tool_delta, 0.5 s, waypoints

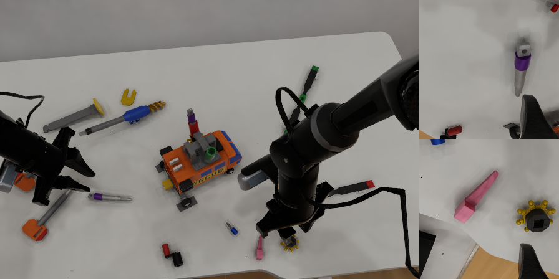R 150 654 203, 13 97 -21, 86 0 51, 34. L -240 650 298, 49 87 -2, 16 -7 98, 25. Camera 718, 0 86 51, 100 0 0

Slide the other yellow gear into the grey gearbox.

R500500500500500500501 L514491506503503487501
